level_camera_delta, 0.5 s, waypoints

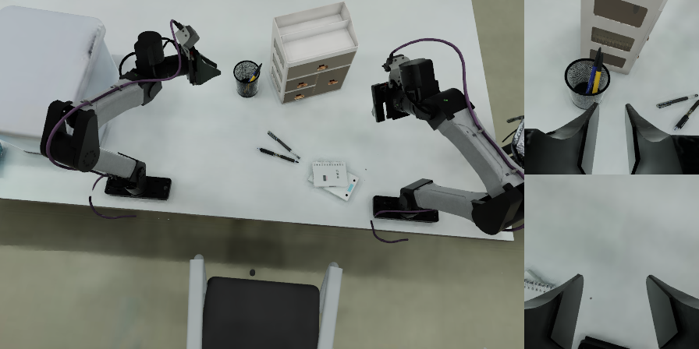R 370 835 517, -13 77 63, 96 -8 28, 67. L -126 821 639, 89 19 41, 44 -18 -88, 27. Camera 1036, 2 94 35, 100 -2 0

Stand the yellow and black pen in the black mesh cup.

done
